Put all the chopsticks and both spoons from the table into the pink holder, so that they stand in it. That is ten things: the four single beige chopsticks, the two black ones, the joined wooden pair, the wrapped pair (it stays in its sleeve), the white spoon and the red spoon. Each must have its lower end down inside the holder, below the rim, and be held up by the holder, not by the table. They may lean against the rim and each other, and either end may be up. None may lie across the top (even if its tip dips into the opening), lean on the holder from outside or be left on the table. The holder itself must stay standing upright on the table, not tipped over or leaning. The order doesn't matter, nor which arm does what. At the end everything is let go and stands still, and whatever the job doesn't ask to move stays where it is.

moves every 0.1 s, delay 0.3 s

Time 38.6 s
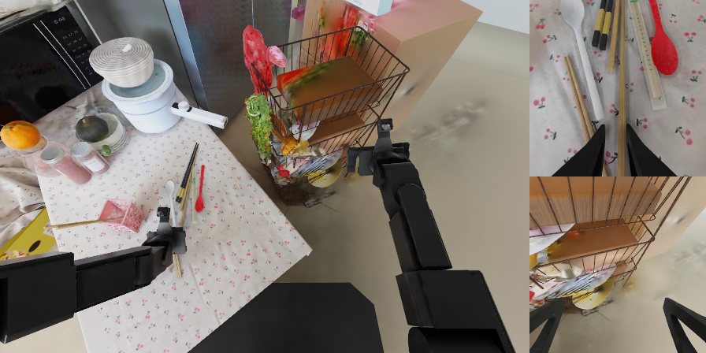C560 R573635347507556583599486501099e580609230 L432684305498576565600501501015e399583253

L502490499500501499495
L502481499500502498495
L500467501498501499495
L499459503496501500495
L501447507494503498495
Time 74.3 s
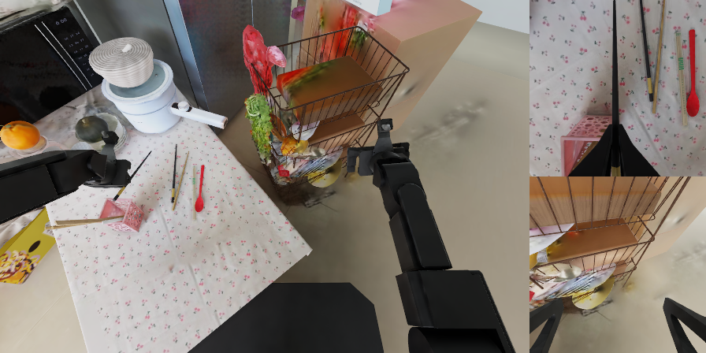C560 R573635347507556583599486501099e580609230 L402648329502596528600499497006e382552260

L486473481491515503495
L484474480491514504495
L483475481491514504495
L484476480491514505495
L484477482491513506495
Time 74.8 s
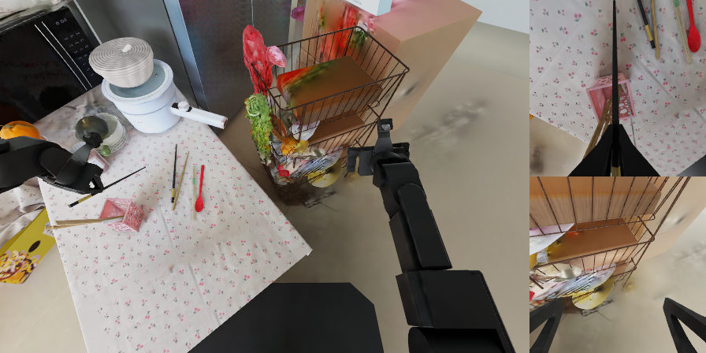C560 R573635347507556583599486501099e580609230 L395636315504600507596499471006e375539254

L487478482490513506495
L487479485490512507495
L489480487490510508495
L490481489489509509495
L494486494490507509495
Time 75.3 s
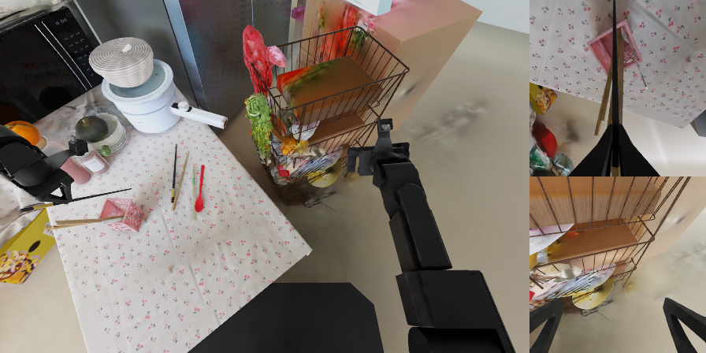C560 R573635347507556583599486501099e580609230 L387625302494599486586498449006e372531249

L497490500491504508495
L502496504496503504495
L507500510
L506501508
L505500508
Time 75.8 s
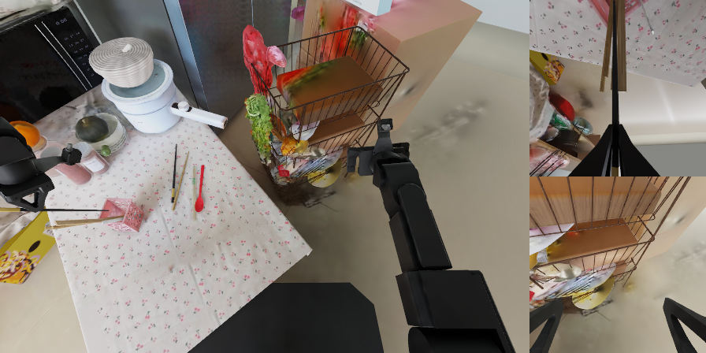C560 R573635347507556583599486501099e580609230 L381618295477592468580499441006e372528249

L505500508
L505500508
L504501506
L501501503
hold
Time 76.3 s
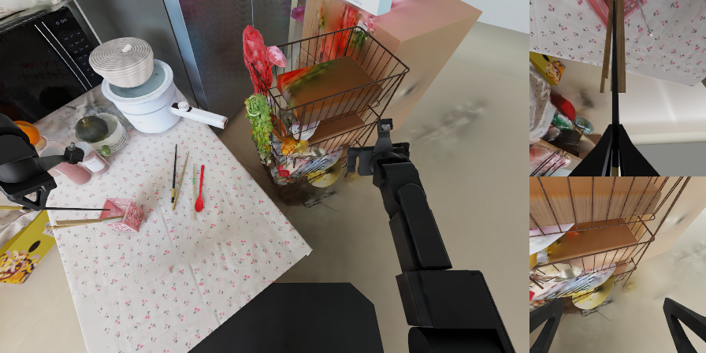C560 R573635347507556583599486501099e580609230 L382618296477592468580500440006e372528250

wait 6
L506511506496500503495
L511523512493500505495
L516533518492500505495
L512534514491499506495
L502527506493498506495e521512532
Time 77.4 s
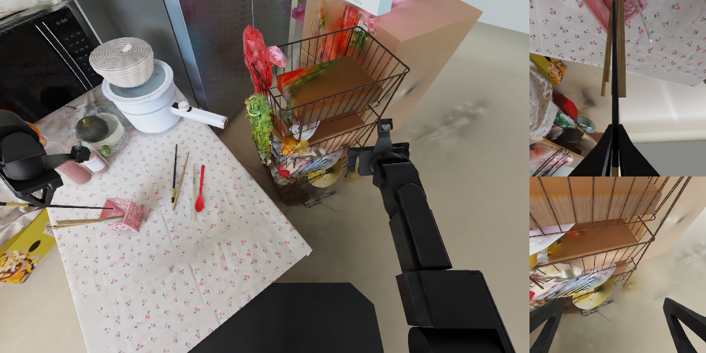C560 R573635347507556583599486501099e580609230 L384620298474591467579500439006e374530254

L499529501494497505495e521509529
L498526505494498506495
L502524510497498504495
L503523505498499502495
L497514495498498501516e510503511
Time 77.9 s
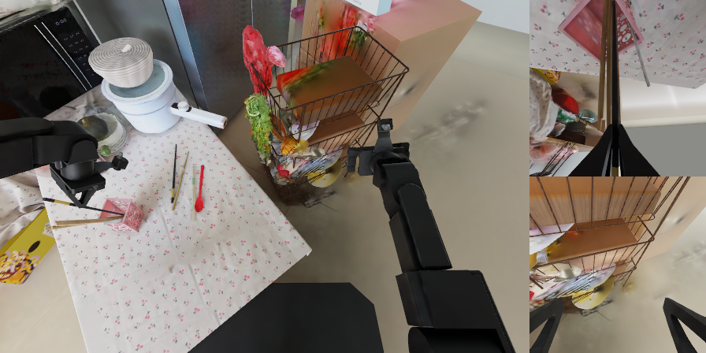C560 R573635347507556583599486501099e580609230 L390634304467584457578499438006e385539271

L493508491497497502516e506496508
L497501503503497501512
L506500517510494498500
L513502520512493496500
L517504522515492495500
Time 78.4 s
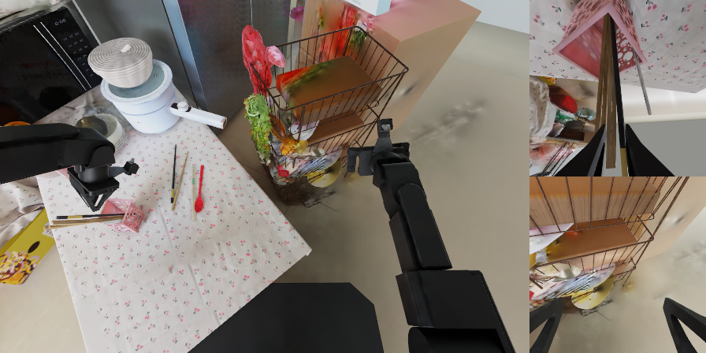C560 R571632347507556583599486501099e579607230 L390639305465581453579498439019e390541279

L521508522515492494500e501500502
L522511520515493494500e503504502
L519513521514493496500
L521515520514493495500
L522520519514492494500
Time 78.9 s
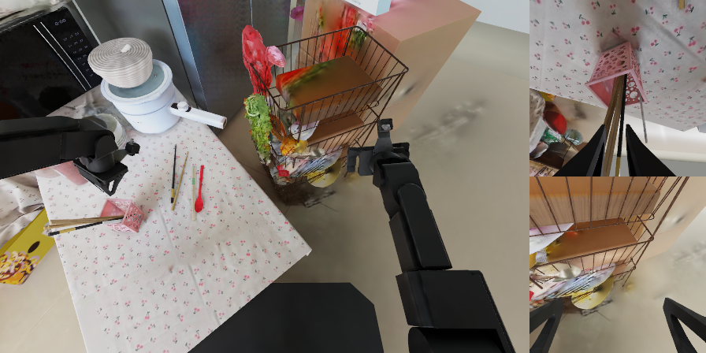C560 R571632347507556583599486501099e579607230 L395641317476593471587508451020e389540279

L520524515513492494500
L517526514514491495500
L514525516514490495500
L512526514513490495500
L511527514514490495500
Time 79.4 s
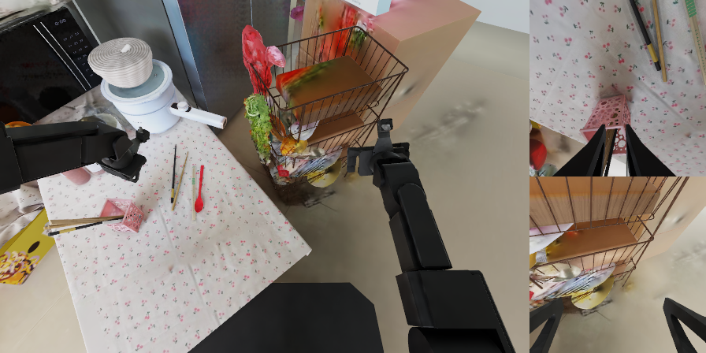C560 R571632347507556583599486501099e579607230 L404647331484599497593514465020e392544280

L510528512514489495500
L508529509513489495500
L506529508513490495500e512532490
L504529507513489496500e514533490
L502530504513488496500
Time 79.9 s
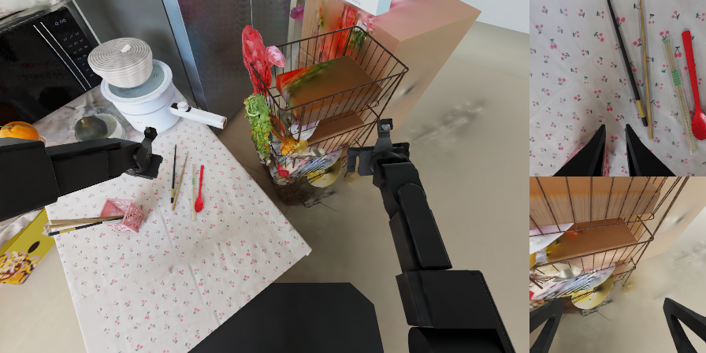C560 R571632347507556583599486501099e579607230 L413658343492596528598512486020e398556280

L501528502512490496500
L497520498507493497500
L494518495505493498500
L492516498507492498500
L496519495506492497500
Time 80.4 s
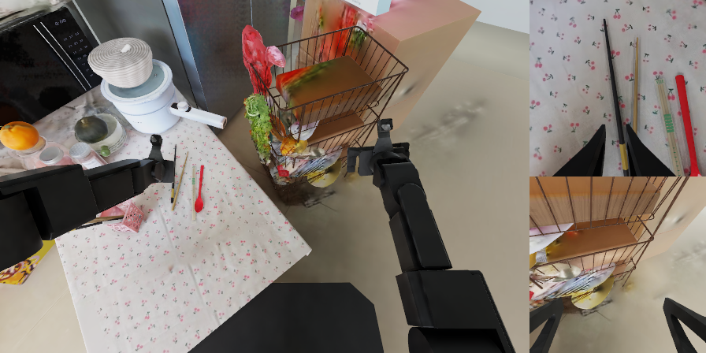C560 R571632347507556583599486501099e579607230 L418668350494586551600507501020e405568278

L498517492503495498500
L495514491501496499500
L492512494501496499500
L493514494501496499500
L495516492501496499500
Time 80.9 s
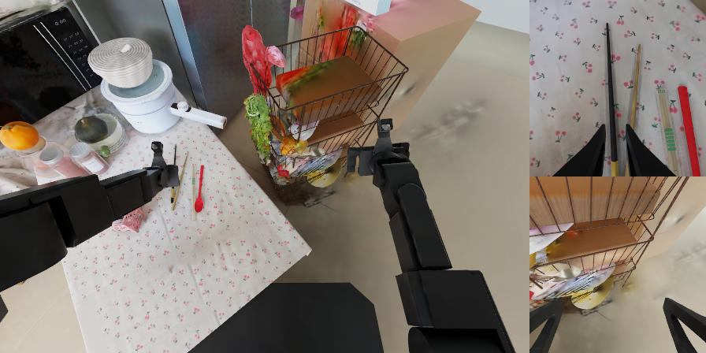C560 R571632347507556583599486501099e579607230 L419673352493579561600502509020e410575276

L496516491501496499500
L494513491499496500500
L493510491498497500500
L494507492
L494506492
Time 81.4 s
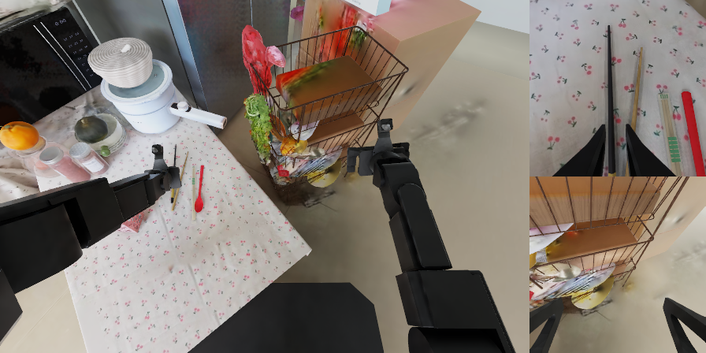C560 R571632347507556583599486501099e579607230 L419676353492576565599500512020e414577276

L494506492
L494506492
L495506493
L494503495
L495501498
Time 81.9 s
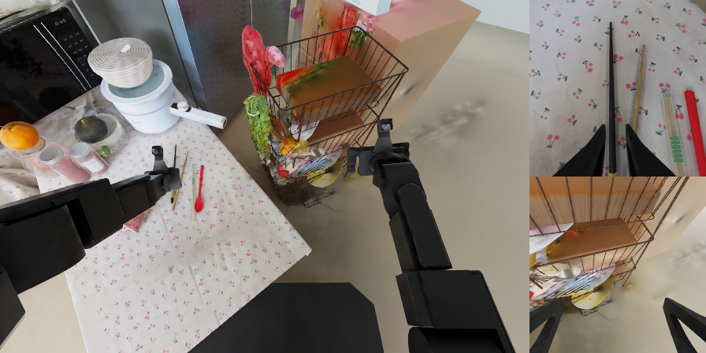C560 R571632347507556583599486501099e579607230 L419677352492576564599500513020e414578276

L497500500
hold
hold
L498500500
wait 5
L498502497
L497504495500498500500
L497505494
L499506496
L499507499
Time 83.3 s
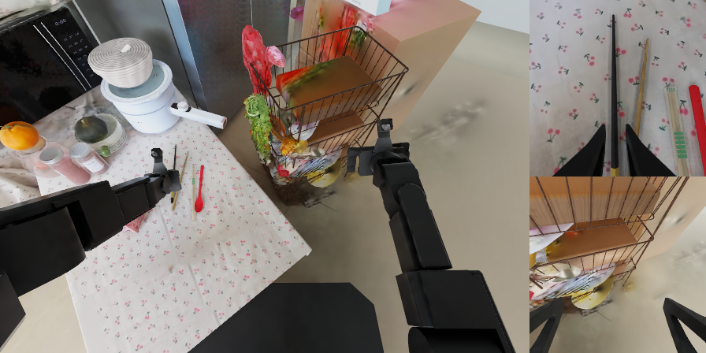C560 R571632347507556583599486501099e579607230 L418678350491577564599500514020e414578276

L501507500
L506507501
L514506502
L514506502
L512505502
